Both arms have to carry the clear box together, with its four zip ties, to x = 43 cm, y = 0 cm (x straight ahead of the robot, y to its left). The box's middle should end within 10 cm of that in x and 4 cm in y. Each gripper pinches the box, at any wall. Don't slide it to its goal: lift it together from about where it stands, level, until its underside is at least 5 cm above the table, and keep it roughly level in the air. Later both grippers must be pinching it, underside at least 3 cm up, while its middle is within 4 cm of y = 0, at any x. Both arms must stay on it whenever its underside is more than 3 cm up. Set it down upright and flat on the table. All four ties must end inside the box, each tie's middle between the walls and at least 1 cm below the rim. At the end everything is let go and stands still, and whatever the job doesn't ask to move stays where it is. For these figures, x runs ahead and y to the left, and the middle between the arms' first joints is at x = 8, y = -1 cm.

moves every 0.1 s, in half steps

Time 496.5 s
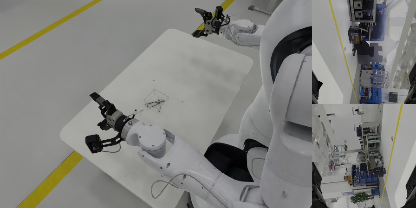C554 R542647489416508554505600494121e662631413 L444644354421510561494401508121e556626267

R492506484505494493494 L510506508493506501494
R483512469508490486494 L519514517486510503494
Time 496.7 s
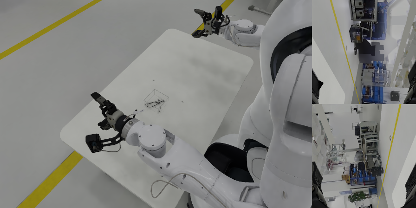C554 R541648488415509552508600496118e662631414 L445645355423511562495401511118e555625266

R473518450513484479485 L530522527476516505485
R469522439516480476488 L536528532472520506488
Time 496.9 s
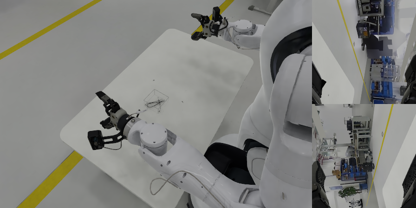C554 R539650484414513549514599500112e662631415 L447647357425515565497402518112e554624265

R479512461510486487493 L524516521483514504493
R479510461510486487488 L524516521483514504488
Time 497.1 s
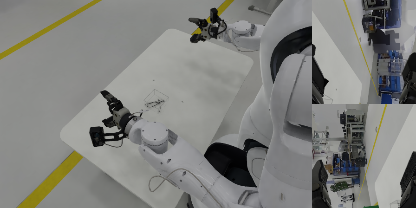C554 R537652478412517544522597506104e663630417 L450649360429519568500404527103e552623263

R472518447514482478489 L532524528474518506489
R477510460509486484493 L523516523483514504493
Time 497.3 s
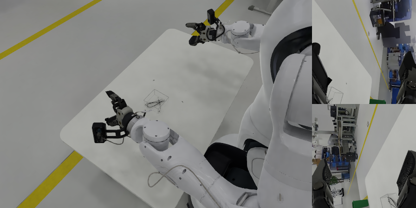C554 R535654474411522541528595511096e663629418 L453652362432524570503406534096e551622262

R477508460510486487488 L523512523483514504488
R472518447516482478489 L532520528475518507489
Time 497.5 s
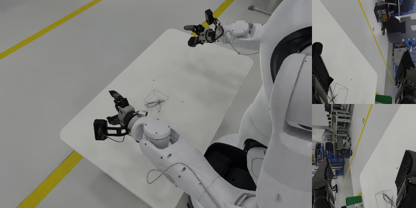C554 R532656470411526537534592517089e663629420 L456654364436528572507409542088e549621261

R478510458510486487493 L523512523483514504493
R477506460510486487488 L523514523483514504488
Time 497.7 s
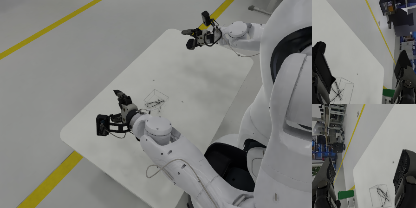C554 R530658466411530533538590522083e662629422 L458655367439532573510412547083e547620260

R471518449516482478489 L529522529475518507489
R476508460510486487493 L523514523483512504493
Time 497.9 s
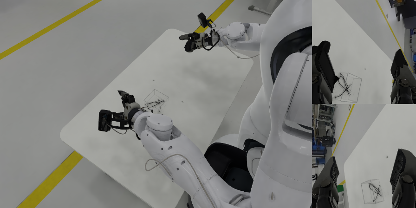C554 R528660461411535530543586529075e660629425 L461658369443537573514416553075e544619260

R477508460510486487488 L523512523483514504488
R472518447516482478489 L529520529475520507489
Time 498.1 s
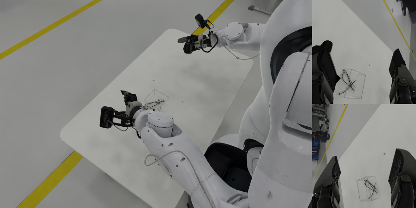C554 R526662457412540527547581534068e659629426 L463660371446541573518421558068e542619260

R476508458510486487493 L521510522485514505493
R475506461510486487488 L521512522483512504488
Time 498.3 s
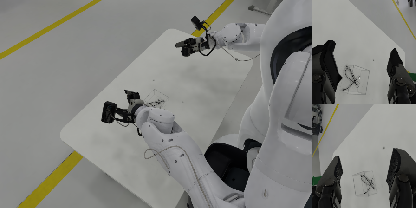C554 R523663453413543524550577540063e656629428 L466661373449545573522425562062e540618261

R473518450516482478488 L530522527474518506489
R477508460510486487493 L522510524485514505493
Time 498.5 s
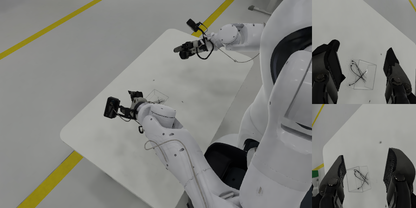C554 R521664448415548521552572546054e653629431 L469663376453550572527430566054e537618262

R477508462510486487488 L520510524485514505488
R473520450516482478489 L530522527474518506489
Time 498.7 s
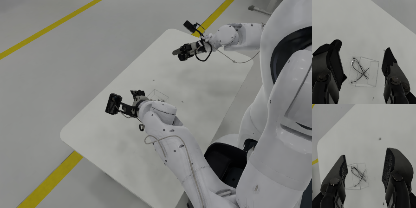C554 R519666444417553519554566552047e650629432 L471666378455555571532436570047e535617263

R477512460508488486493 L521514522483512504493
R475508461508488486488 L522510524485514505488
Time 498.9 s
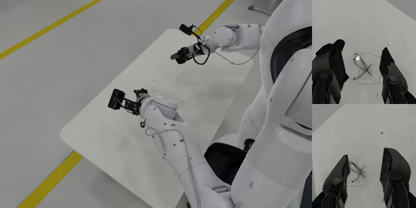C554 R517667440419555518555563555044e647629434 L473666380457558570535439571044e533617264

R472520452516482478489 L530522527475518507489
R476508460510486487493 L521512522485512505493
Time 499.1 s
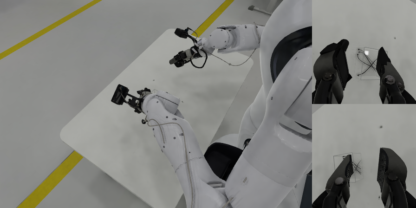C554 R515670435423562516556554562034e641629436 L476669383460563567541447574034e529617267

R475508461510488487500 L521512522485514505500
R471520449516482478500 L530524527474518506500
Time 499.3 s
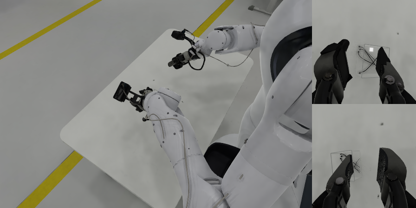C554 R513672432427566515557548567033e637629437 L479671384463568564546454576033e527617269

R475510457508486486500 L521514522483512504500
R473508461510486487500 L522510526485514505500
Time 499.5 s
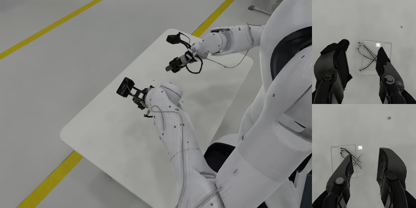C554 R511672428428568513555544570033e632628438 L481672386464570562549458576033e525617271

R475518455515484480500e434496498 L526520526478518506500
R476510460510486487500e449500492 L522512526485514505500
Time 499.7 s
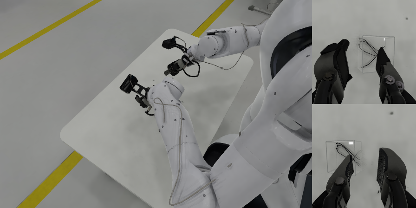C554 R508675423434574513554535576033e625627439 L484675389467575558555466576033e521616275

R477506467506490490500 L516510520488510504500
R483512469508490486500 L517514516484510502500
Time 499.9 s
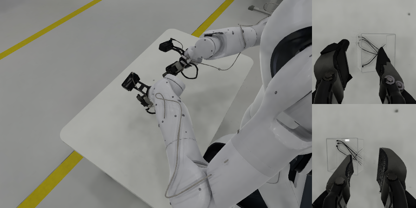C554 R507676421436576513554532578033e622627438 L485676390468576556557469576033e520616277

R480508466509488489500 L518510520486510503500
R483506473508490490500 L512506518490508504500
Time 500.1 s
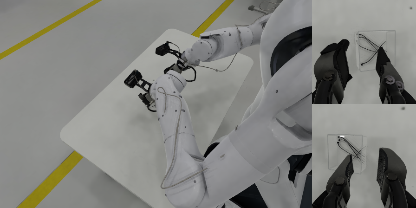C554 R505677417439579513551526582033e616626438 L487677392469580552561475575033e518616281

R490504483505494493500e479504483 L509506510493506501500
R490502487504496495500e485508479 L508506508495506502500
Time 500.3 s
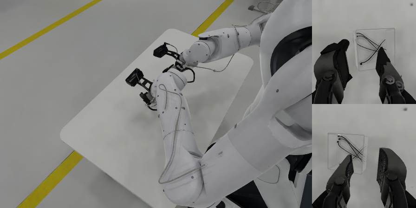C554 R504677416441580514550523584033e614626437 L488678393470581551563477574033e517616283

R494506484502498494500 L505504509495504502500e503508514
R494506484502496494500 L509504510493504501500e504510517
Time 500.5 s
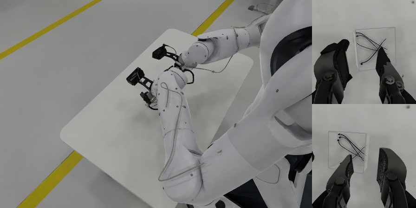C554 R504678414443581513550521584033e612626436 L489679393470582549564479574033e517617284

R491504485502496494500 L509504510496504500500
R490504487504496495500e484506480 L508506508495504502500
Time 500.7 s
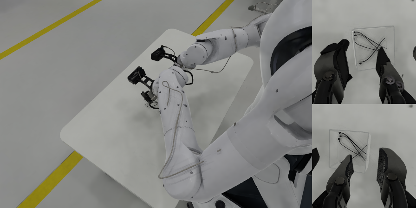C554 R503678413444582513549520585033e611626436 L489679394470582549565480573033e517617285

R493504486504496495500e488510476 L506504507495504502500
R496504488 L504502506
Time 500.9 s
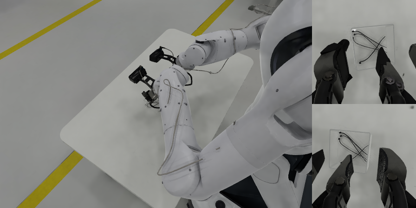C554 R502678412445582514548517586033e609627433 L490679395471583547566482573033e516617286

R498502495
hold
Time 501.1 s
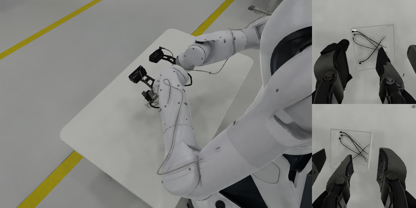C554 R502679412445582514548517586033e609627433 L490680395471583547566482573033e516617287

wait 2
R497526497 L497524497
R496550494 L494548493
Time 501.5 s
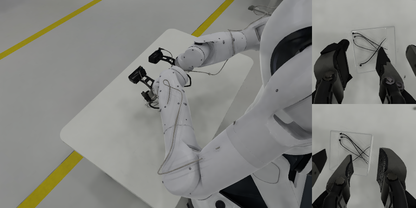C554 R501680412444582514548517586033e609627432 L490681395470583548567482572033e517617287

R500566489 L496566488
R498562488e508522454 L498562490
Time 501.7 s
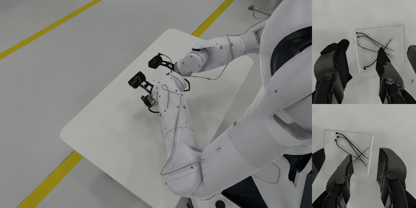C554 R501688411445582514547517586033e609629428 L489688394470583548567483572033e519619287

R499546491e507520457 L500546494
R503538493 L502536496
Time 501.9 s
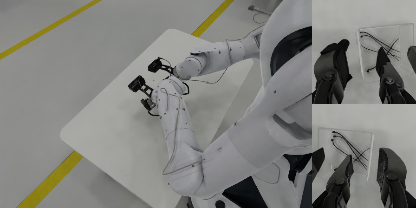C554 R501692410445582514548517586033e610631424 L488692394470583547566483573033e520620288

R502532496 L503534499
R503530499 L503532497
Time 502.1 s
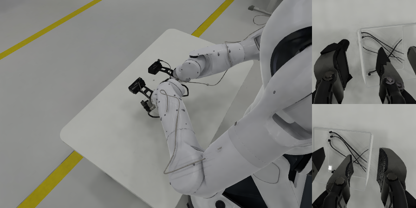C554 R501695410445582514548517586033e610632422 L488696394470583547566483573033e521621289

R502526496 L505526498
R501520498 L505520498
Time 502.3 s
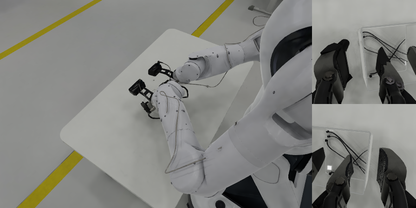C554 R501697410445582514548517586033e610632421 L488697394470583547566483573033e521622289

R501510498e506508481 L504512500
R503510499e507508479 L503512499
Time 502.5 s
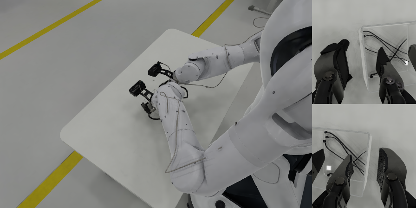C554 R500698411445582515548517586033e610633420 L488699393470583547566483573033e522622289

R502514494 L503514499
R503518497 L503518499
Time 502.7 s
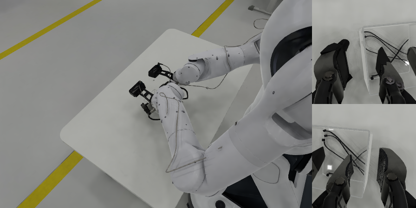C554 R501699410445582514548517586033e611633418 L488700394470583547566483573033e522622290

R500512500 L504514500
R501510498500500500467 L504510500499500497467
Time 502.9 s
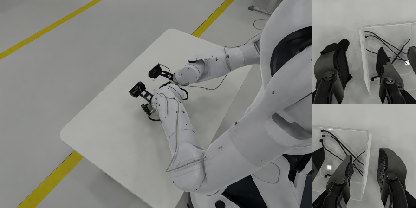C554 R501701410445582514548517586027e611633418 L488701394470583547566483573027e522623290

R501506498500500500467 L503506499499500497467
R501504498498500499480 L503504499500500500480
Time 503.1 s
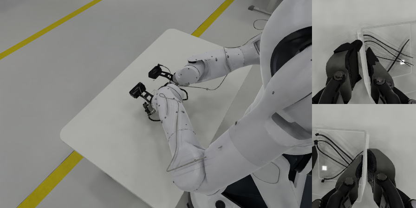C554 R501701410445582514548517586004e610633418 L489702393471583547566483573004e523623290

hold
Re504504491
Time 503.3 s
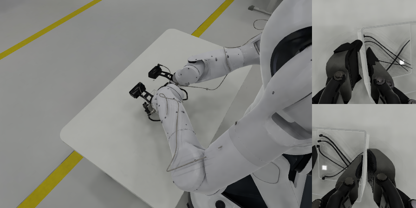C554 R501701410445582514548517586004e610633418 L488702393470583547566483573004e523623290

Re504504491
hold
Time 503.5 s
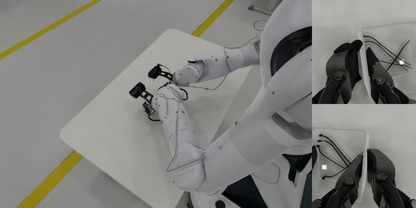C554 R500701410445582514548517586004e611634416 L488702393470583547566483573004e523623290

hold
hold
R503482499 L503482499
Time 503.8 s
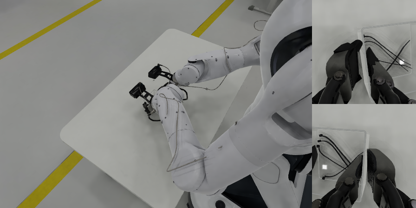C554 R500701410445582514548518586004e611634416 L488702393470583547566483573004e523623290

R503464499 L502464501
R497434501 L498434504
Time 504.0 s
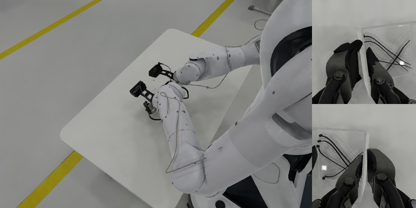C554 R502697410447583513549518586004e611633418 L490698393471584546566483573004e521621289

R494414504 L496414505
R490422504 L493422506
